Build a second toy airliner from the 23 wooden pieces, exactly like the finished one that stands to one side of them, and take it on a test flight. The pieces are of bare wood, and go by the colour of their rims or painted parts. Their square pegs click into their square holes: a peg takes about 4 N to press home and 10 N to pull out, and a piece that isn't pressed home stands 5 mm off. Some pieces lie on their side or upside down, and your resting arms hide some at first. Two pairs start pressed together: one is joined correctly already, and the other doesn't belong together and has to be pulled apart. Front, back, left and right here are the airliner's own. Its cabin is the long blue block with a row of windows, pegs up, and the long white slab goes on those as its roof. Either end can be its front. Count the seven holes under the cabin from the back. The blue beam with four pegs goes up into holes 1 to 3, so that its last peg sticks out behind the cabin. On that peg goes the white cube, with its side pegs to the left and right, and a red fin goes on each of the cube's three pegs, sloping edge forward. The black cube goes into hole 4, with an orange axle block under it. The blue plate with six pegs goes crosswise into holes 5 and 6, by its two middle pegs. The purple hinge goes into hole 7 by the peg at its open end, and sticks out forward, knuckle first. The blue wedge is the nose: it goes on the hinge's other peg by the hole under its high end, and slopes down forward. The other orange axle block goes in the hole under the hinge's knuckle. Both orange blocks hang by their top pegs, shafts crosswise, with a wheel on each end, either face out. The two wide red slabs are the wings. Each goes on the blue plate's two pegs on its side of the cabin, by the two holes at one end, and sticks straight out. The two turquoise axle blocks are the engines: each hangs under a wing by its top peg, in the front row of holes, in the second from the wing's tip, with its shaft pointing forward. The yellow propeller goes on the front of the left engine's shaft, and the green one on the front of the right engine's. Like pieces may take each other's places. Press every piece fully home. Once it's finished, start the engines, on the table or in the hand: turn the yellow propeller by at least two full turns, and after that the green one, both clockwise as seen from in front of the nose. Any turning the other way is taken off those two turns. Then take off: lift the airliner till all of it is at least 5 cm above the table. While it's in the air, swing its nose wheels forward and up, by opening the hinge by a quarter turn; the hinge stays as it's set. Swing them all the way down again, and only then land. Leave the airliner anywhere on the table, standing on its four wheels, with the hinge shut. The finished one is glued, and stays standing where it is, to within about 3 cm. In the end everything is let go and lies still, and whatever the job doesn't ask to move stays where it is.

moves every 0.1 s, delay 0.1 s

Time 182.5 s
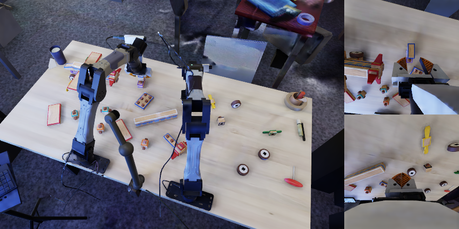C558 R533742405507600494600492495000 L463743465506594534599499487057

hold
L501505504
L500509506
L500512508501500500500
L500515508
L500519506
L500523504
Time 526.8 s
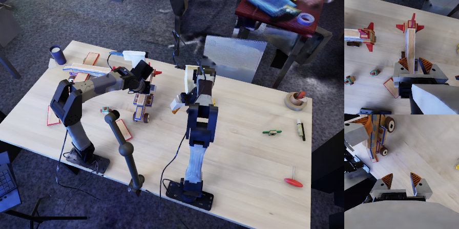C558 R518733397455589497584543532071 L472729432510583554599496487050

L466479479494484501500
L459490482493480501500
L455500487493476501500
L454506490493474500500
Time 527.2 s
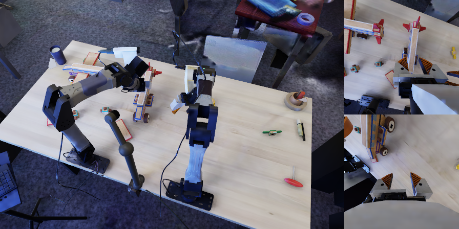C558 R518733397455589497584543532071 L466719426506584553600494499050

L454508494493472499506
L456510494494471499506
L458512492494472499500
L459514491494472499500
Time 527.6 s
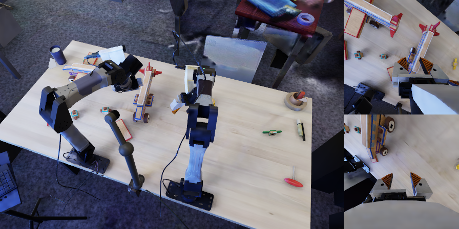C558 R518733397455589497584543532071 L455719425496587550596490525055

L459516491494472498500
L460518490494471499500
L462520490494471499500
L465520489494472499500
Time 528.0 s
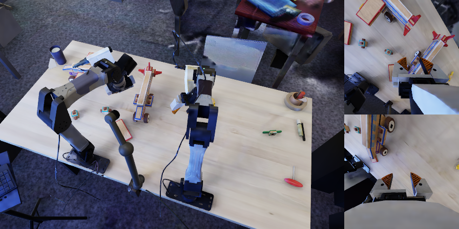C558 R518733397455589497584543532071 L445721425488588545585486550055

L465522489494472499500
L466523488494471499500
L468525488494471499500
L470526488493471500500
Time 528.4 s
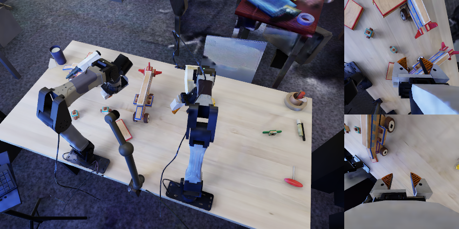C558 R518733397455589497584543532071 L437724424481590539568484571055

L472529487492472500500
L473532487491472501500
L474537485489472501500
L476539485488472501500
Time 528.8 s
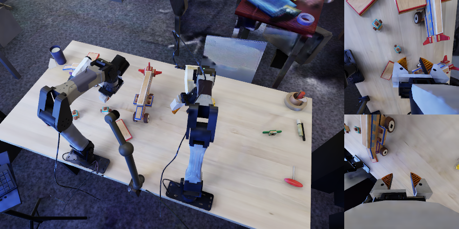C558 R518733397455589497584543532071 L431728423475591532546482587055

L478540483487473502500
L481540482487475501500
L484536481487479501500
L486532481488483501500
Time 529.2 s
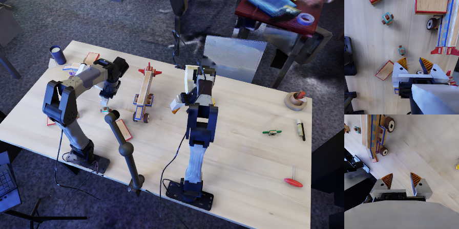C558 R518733397455589497584543532071 L426736423470593521522486596055

L488528482488487502500
L489526482488490502500
L490525482489492502500
L490524482489492502500
